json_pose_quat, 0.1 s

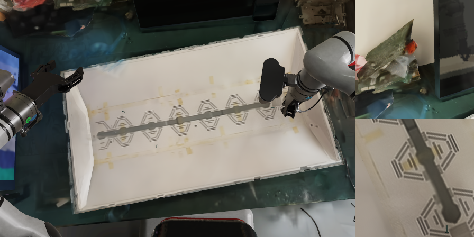R 380 -246 52, -1 -3 -100, 98 -22 0, 12. L 426 312 233, 77 -25 -58, -28 -96 4, 66. Camera 152 14 867, 24 5 -97, 0 -100 -5
{"right": {"position": [0.380, -0.246, 0.052], "rotation": [0.010, 0.781, 0.624, -0.015], "gripper": 0.012}, "left": {"position": [0.426, 0.312, 0.233], "rotation": [0.082, 0.882, -0.119, 0.449], "gripper": 0.066}}

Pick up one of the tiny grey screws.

{"right": {"position": [0.381, -0.239, 0.052], "rotation": [0.012, 0.781, 0.625, -0.015], "gripper": 0.013}}
